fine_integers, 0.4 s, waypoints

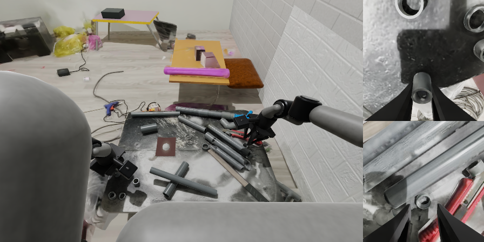R 485 -185 49, -6 31 -95, 98 20 0, 30. L 363 307 27, 0 -1 -100, -88 48 0, 20. Base. Camera 63 58 611, 68 2 -73, 1 -100 -2
48494,-18488,4863,-18183,-22316,-2963,3027,36309,30700,2665,16027,-26959,123,2031,0,0,0

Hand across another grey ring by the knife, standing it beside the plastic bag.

48728,-18630,4149,-18232,-22372,-2990,3023,36405,30744,2509,16079,-26992,93,3338,-5,6,-1
